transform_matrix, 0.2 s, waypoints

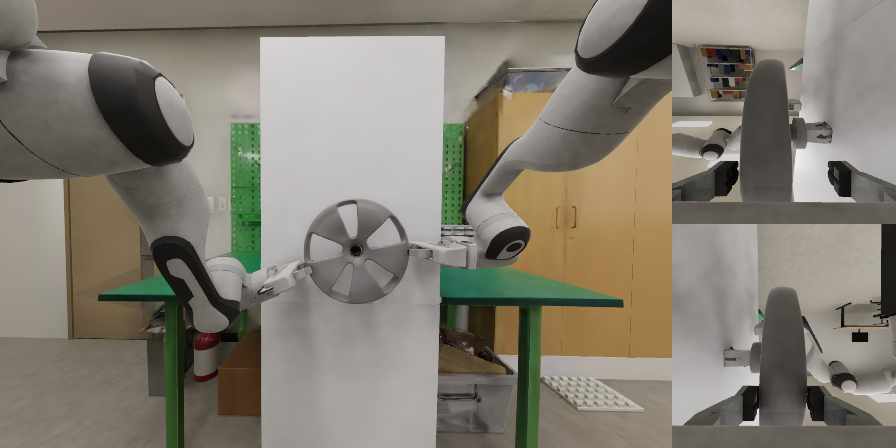R 677 -152 168, -4 100 1, -100 -4 1, 41. L 690 128 118, 5 -93 37, 100 5 -3, 78. Camera 119 45 254, 100 1 -2, 1 -100 1
right matrix: -0.007 -0.999 -0.036 0.677 0.011 -0.037 0.999 -0.152 -1.000 0.007 0.011 0.168; gripper: 0.041
left matrix: -0.006 0.999 0.054 0.690 -0.368 0.048 -0.929 0.128 -0.930 -0.026 0.367 0.118; gripper: 0.078

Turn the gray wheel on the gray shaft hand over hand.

right matrix: -0.006 -1.000 -0.010 0.683 0.014 -0.010 1.000 -0.153 -1.000 0.006 0.014 0.165; gripper: 0.034
left matrix: -0.006 0.999 0.054 0.689 -0.349 0.048 -0.936 0.128 -0.937 -0.025 0.348 0.121; gripper: 0.072
